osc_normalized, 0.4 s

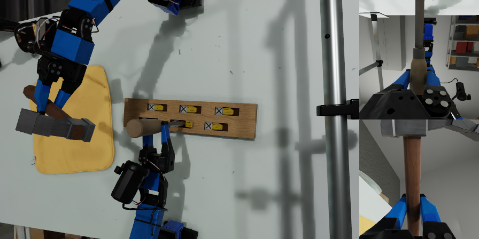R 115 -27 358, 36 93 1, 28 -12 95, 16. L -10 12 185, -6 -100 -2, 100 -6 -3, 29. Camera -273 -21 699, 38 2 -93, -92 -3 -38

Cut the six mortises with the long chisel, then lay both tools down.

[0.000, 0.000, 0.000, 0.000, 0.000, 0.000, 1.00, -0.089, 0.035, 0.080, -0.027, 0.001, -0.090, 1.00]
